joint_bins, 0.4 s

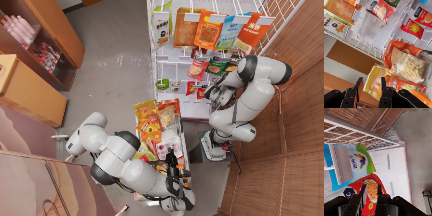R joints -31 20 19 -165 19 207 72, 402 -529 132, 35 -14 -92, -89 25 -38, 22. L joints -124 41 -6 -104 54 72 -94, -84 -62 272, 99 2 -11, -9 -48 -87, 35. Camera -244 9 1275, 42 -3 -91, -5 -100 1

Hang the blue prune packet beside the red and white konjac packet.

133 128 129 124 139 133 134 64 128 128 128 128 128 128 128 99
